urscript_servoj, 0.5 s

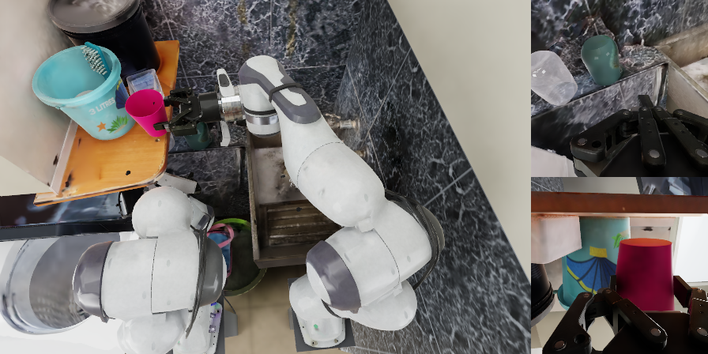R joints 15 -13 6 -125 98 104 -115, 421 204 756, -9 100 0, -100 -9 0, 71. L joints 49 -20 -51 -166 -152 139 -18, 461 212 363, 86 -18 -48, -31 -93 -20, 1. Camera -83 -37 1313, 47 -3 -88, -9 -100 -1
servoj([0.2691, -0.2205, 0.1064, -2.1903, 1.7048, 1.8116, -2.0003]) # right
rq_move(51) # right
servoj([0.8578, -0.3514, -0.8968, -2.8951, -2.6518, 2.4316, -0.3177]) # left
rq_move(253) # left

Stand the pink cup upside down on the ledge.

servoj([0.2728, -0.2147, 0.1061, -2.1856, 1.7059, 1.8176, -2.0016]) # right
rq_move(168) # right
rq_move(255) # left
